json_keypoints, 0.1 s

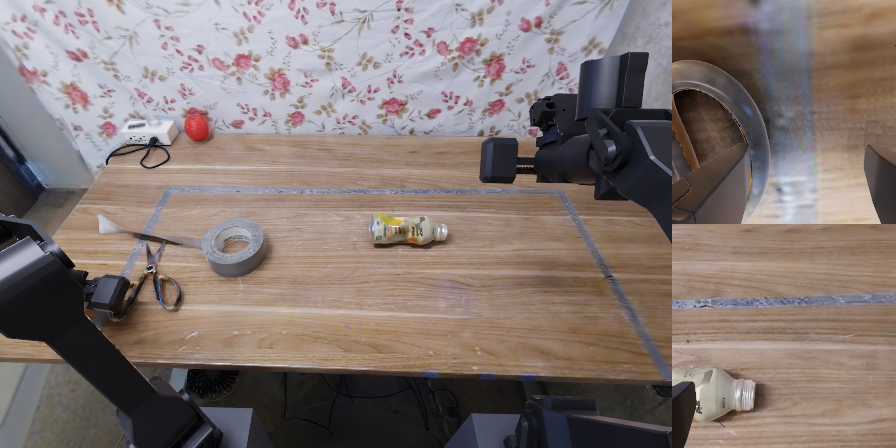R 347 -252 292, 76 0 -65, -1 -100 -2, 86. L 257 514 26, 27 -3 -96, 12 99 1, 42. Camera -127 32 656, 69 2 -73, 2 -100 -1
{"right": {"points": [255.1, -252.6, 370.0, 347.0, -199.0, 293.3, 346.3, -305.0, 291.7]}, "left": {"points": [224.2, 516.9, 141.4, 260.5, 544.6, 26.2, 252.9, 483.1, 25.7]}}

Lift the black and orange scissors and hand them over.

{"right": {"points": [255.1, -252.6, 370.2, 347.1, -199.0, 293.5, 346.4, -305.0, 291.9]}, "left": {"points": [223.0, 517.3, 140.9, 259.3, 552.1, 25.2, 249.8, 475.0, 25.1]}}
